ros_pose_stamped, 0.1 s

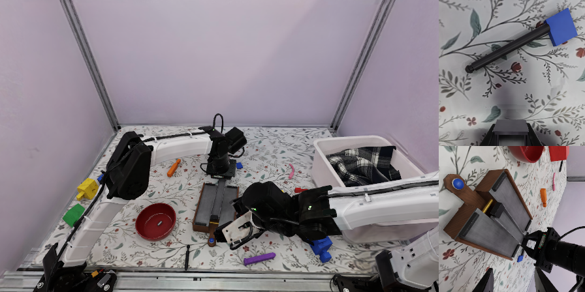R 166 -32 132, 58 51 -64, 47 42 77, 42. L 368 8 39, 30 -9 -95, -14 -99 4, 29. Camera -172 9 649, 77 2 -64, 2 -100 -1
right_pose: {position: {x: 0.1661, y: -0.0316, z: 0.1322}, orientation: {x: 0.371, y: 0.825, z: 0.389, w: 0.176}}
right_gripper: {position: 0.0424}
left_pose: {position: {x: 0.3679, y: 0.0081, z: 0.0391}, orientation: {x: 0.986, y: -0.067, z: 0.152, w: 0.033}}
left_gripper: {position: 0.0289}

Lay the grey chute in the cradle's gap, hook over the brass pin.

right_pose: {position: {x: 0.1662, y: -0.0315, z: 0.1319}, orientation: {x: 0.371, y: 0.825, z: 0.388, w: 0.176}}
right_gripper: {position: 0.0432}
left_pose: {position: {x: 0.3729, y: 0.0087, z: 0.0262}, orientation: {x: 0.985, y: -0.069, z: 0.158, w: 0.017}}
left_gripper: {position: 0.0000}
